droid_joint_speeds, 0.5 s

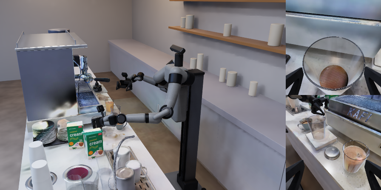R joints 43 40 69 -130 46 23 -80, 371 -351 169, 62 73 -28, 76 -65 0, 89. L joints -22 19 -19 -82 8 12 -60, 626 11 74, 25 -88 -39, -96 -27 0, 89. Torso joints 648. Base. Camera 835 1671 873, -29 -89 -34, -95 31 0

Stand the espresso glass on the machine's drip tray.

[0.00, 0.00, 0.00, 0.00, 0.00, 0.00, 0.00, 0.00, -0.03, -0.13, -0.03, 0.12, -0.07, -0.03, 0.04, 0.12, 0.000, 0.000, 0.000, 0.000]
